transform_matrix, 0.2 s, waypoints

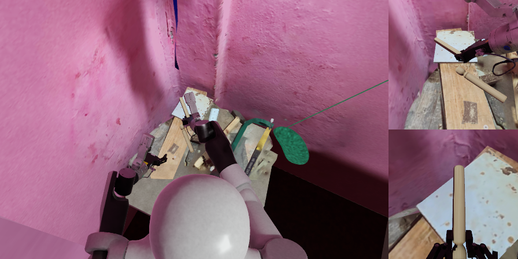R 664 55 62, 66 28 -70, 39 -92 0, 19. L 440 177 126, 72 -30 -62, -38 -92 0, 69. Camera -32 15 1273, 46 1 -89, 6 -100 2
right matrix: 0.646 0.389 0.657 0.664 0.270 -0.921 0.281 0.055 0.714 -0.004 -0.700 0.062; gripper: 0.019
left matrix: 0.578 -0.381 0.722 0.440 -0.237 -0.924 -0.299 0.177 0.781 0.002 -0.625 0.126; gripper: 0.069

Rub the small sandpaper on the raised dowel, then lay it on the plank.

right matrix: 0.648 0.392 0.653 0.661 0.268 -0.920 0.286 0.057 0.713 -0.010 -0.701 0.062; gripper: 0.000
left matrix: 0.572 -0.382 0.726 0.441 -0.235 -0.924 -0.302 0.176 0.786 0.002 -0.618 0.129
